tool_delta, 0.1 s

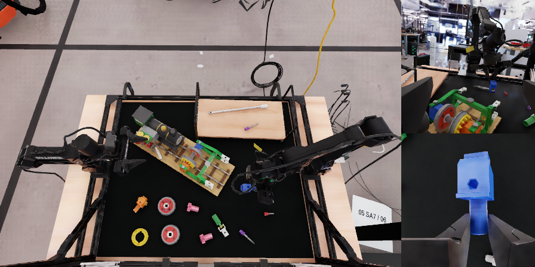R 209 962 198, -32 92 -22, 11 27 96, 15. L -212 810 305, 99 -11 3, 2 -10 -99, 80. Camera 1043, -1 91 41, 100 1 0

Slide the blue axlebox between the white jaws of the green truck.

R508504488502499493485 L500500500
